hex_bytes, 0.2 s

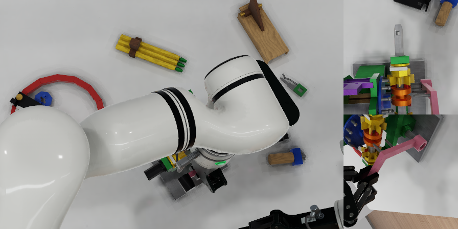R 123 805 29, -85 50 -16, 52 75 -41, 30. L 41 800 133, -9 99 -5, 53 0 -85, 8. Camera 935, 0 96 27, 100 0 0

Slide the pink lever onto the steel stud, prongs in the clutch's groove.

8008008008008008007EE7FB7EA801800800800FFF
